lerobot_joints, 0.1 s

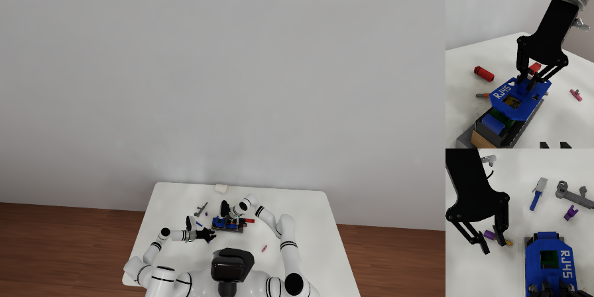R joints 69 104 -127 -53 77 66 -40, 373 24 123, 2 34 -94, 100 -7 0, 12. L joints -10 -94 118 67 -116 -55 84, 293 98 97, 21 -78 -59, -87 -43 26, 20. Camera -51 22 1338, 66 3 -75, 4 -100 0
{"right_j1.pos": 69.4, "right_j2.pos": 104.3, "right_j3.pos": -127.5, "right_j4.pos": -53.1, "right_j5.pos": 77.5, "right_j6.pos": 66.1, "right_j7.pos": -40.5, "right_grip.pos": 19, "left_j1.pos": -10.2, "left_j2.pos": -94.1, "left_j3.pos": 118.3, "left_j4.pos": 66.5, "left_j5.pos": -116.1, "left_j6.pos": -54.7, "left_j7.pos": 84.3, "left_grip.pos": 33}

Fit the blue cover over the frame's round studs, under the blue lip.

{"right_j1.pos": 69.4, "right_j2.pos": 104.9, "right_j3.pos": -127.7, "right_j4.pos": -52.2, "right_j5.pos": 77.1, "right_j6.pos": 65.5, "right_j7.pos": -40.9, "right_grip.pos": 0, "left_j1.pos": -10.2, "left_j2.pos": -94.1, "left_j3.pos": 118.3, "left_j4.pos": 66.5, "left_j5.pos": -116.1, "left_j6.pos": -54.7, "left_j7.pos": 84.3, "left_grip.pos": 32}
